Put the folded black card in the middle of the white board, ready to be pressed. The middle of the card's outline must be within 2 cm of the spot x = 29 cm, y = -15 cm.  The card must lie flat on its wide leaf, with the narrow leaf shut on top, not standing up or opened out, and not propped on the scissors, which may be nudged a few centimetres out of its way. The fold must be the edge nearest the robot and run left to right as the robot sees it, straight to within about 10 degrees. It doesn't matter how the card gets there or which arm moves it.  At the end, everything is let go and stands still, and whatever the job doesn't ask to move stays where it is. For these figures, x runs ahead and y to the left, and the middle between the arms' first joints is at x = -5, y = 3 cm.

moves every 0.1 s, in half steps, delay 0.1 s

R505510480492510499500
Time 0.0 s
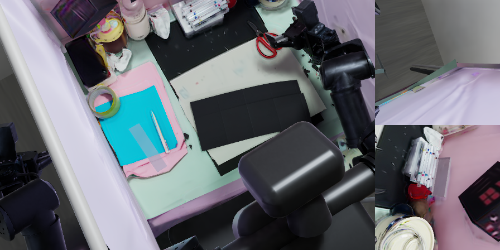C579 R565828392441556559571499571107e619795279 L404797292494582556599499513107e447765200

R508522458484520497500
R508536424472534498500
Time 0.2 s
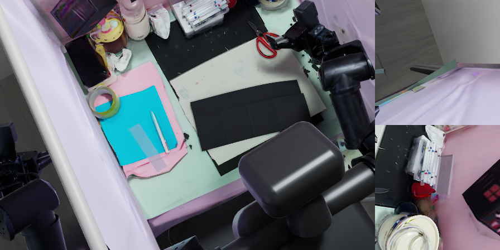C579 R566829389445559560574501567107e618795277 L404797292494582556599499513107e447765200

R511546402464544497500e464502438
R507548391461546498500e495496452
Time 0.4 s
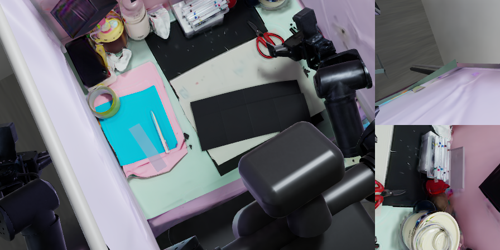C579 R568834381455566560584507554107e614796272 L404797292494582556599499513107e447765200

R515548393461544493500
R522550394459546493500
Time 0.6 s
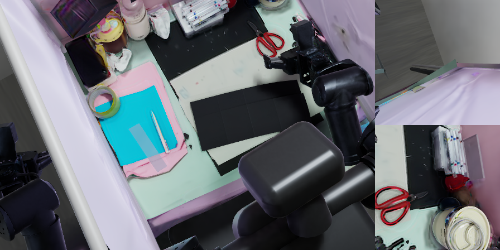C579 R569839370466575557592512538107e614796267 L404797292494582556599499513107e447765200

R524552393459550493500
R530562380455554493500
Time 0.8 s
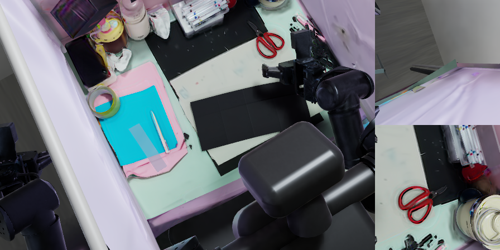C579 R569842362475581552596515523107e615795264 L404797292494582556599499513107e447765200

R533568368449558492500e537484453
R532572361447558491495e533482451
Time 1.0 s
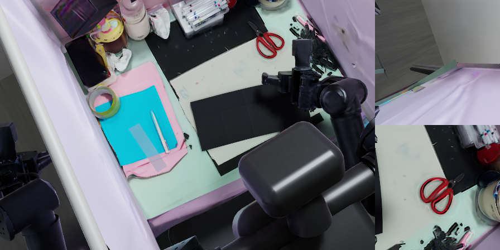C579 R572847353485588545599515504107e617794261 L404797292494582556599499513107e447765200

R529572364449554492495
R516556391461538493495
